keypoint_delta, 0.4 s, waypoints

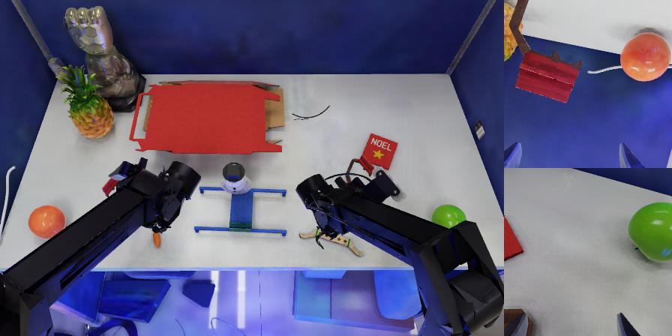R 290 760 375, 77 46 44, 50 0 -87, 56. L -290 681 358, -77 47 43, -32 30 -90, 63. Camera 846, 0 85 52, 100 0 0

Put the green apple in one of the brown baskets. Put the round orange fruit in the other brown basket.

R561486470470526515498526475 L476494495526536496506511501
